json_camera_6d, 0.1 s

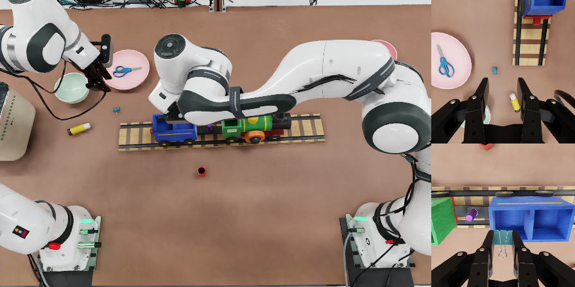R -96 -93 951, 1 34 94, -100 4 -1, 26. L -353 -196 930, 14 35 93, 6 93 -36, 43. Camera 1035, -1 -36 -93
{"right": {"position": [-0.096, -0.093, 0.951], "rotation": [0.043, 0.939, -0.342, -0.999, 0.042, -0.009], "gripper": 0.026}, "left": {"position": [-0.353, -0.196, 0.930], "rotation": [0.988, -0.102, -0.112, 0.055, 0.931, -0.360], "gripper": 0.043}}

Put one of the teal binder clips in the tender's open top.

{"right": {"position": [-0.110, -0.092, 0.969], "rotation": [0.060, 0.931, -0.359, -0.998, 0.061, -0.009], "gripper": 0.000}, "left": {"position": [-0.353, -0.196, 0.930], "rotation": [0.988, -0.103, -0.112, 0.056, 0.931, -0.361], "gripper": 0.044}}
